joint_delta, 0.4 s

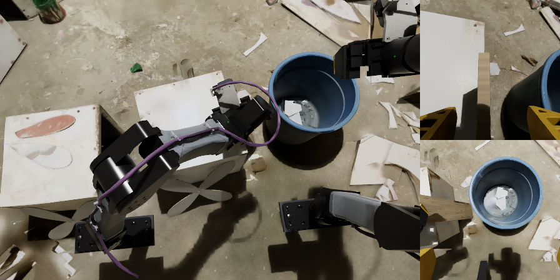R joints -12 77 98 -83 -6 -11, 277 -320 685, 47 1 -88, 2 -100 0, 93. L joints -59 120 72 -8 -35 -64, 330 -79 413, 73 -9 -68, 16 -94 30, 55. Camera -3 15 1169, 29 -2 -96, -10 -100 -1

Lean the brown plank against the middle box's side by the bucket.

L428369482335464423501
